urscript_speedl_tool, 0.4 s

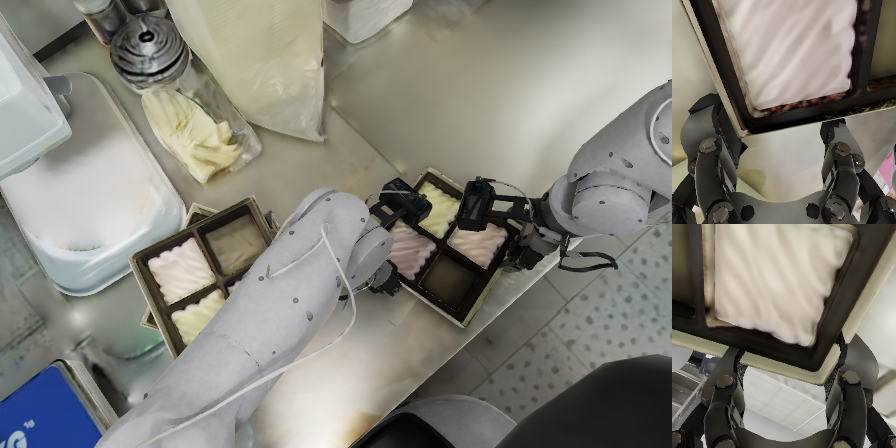R 265 861 224, -23 97 -6, 35 14 93, 67. L 62 863 184, 23 97 4, 72 -14 -68, 67. Camera 881, 0 96 29, 100 0 0

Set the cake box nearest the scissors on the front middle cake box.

speedl(in_tool([-0.002, 0.002, -0.001, 0.00, -0.01, 0.00]), a=5) # right
rq_move(131) # right
speedl(in_tool([0.000, 0.000, 0.000, 0.01, 0.00, 0.00]), a=5) # left
rq_move(132) # left
